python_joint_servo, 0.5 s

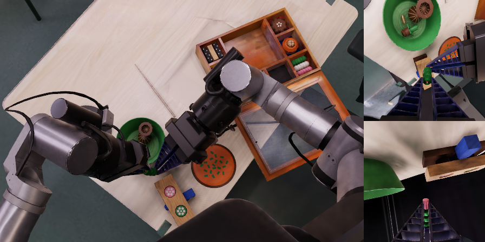R joints -27 -36 24 -74 -104 78 6, 304 -61 89, -16 84 -51, -98 -6 20, 10. L joints -63 30 -49 -86 81 85 44, 317 -33 131, -20 -38 -90, -19 -89 42, 17. Camera 136 -16 1105, 23 -14 -96, -54 -84 0
right.servo_j([-0.479, -0.631, 0.415, -1.286, -1.823, 1.364, 0.105])
right.gripper.move(0.010)
left.servo_j([-1.097, 0.518, -0.859, -1.504, 1.412, 1.489, 0.764])
left.gripper.move(0.017)

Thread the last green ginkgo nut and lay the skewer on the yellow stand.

right.servo_j([-0.627, -0.897, 0.426, -1.401, -1.647, 1.494, -0.068])
right.gripper.move(0.000)
left.servo_j([-1.096, 0.522, -0.861, -1.517, 1.401, 1.494, 0.748])
left.gripper.move(0.030)
